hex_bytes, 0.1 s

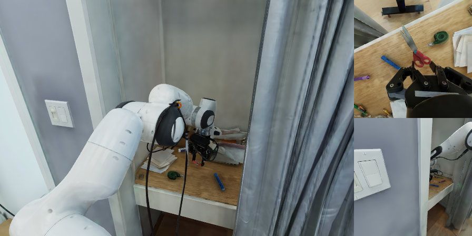R 98 674 882, -13 98 -12, -75 -2 67, 55. Camera 761, -1 42 91, 100 2 0

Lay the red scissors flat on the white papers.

7F389180B7C87F9722D6F
